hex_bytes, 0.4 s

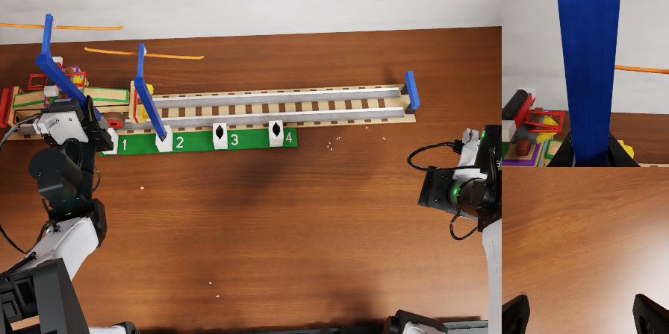R 346 708 236, 11 92 36, 96 0 -29, 68. L -313 676 402, -7 3 100, 100 -6 7, 16. Camera 899, 0 93 37, 100 0 0

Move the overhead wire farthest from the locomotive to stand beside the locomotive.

80080080080080080044B7AF76384280F7F67FEFFF
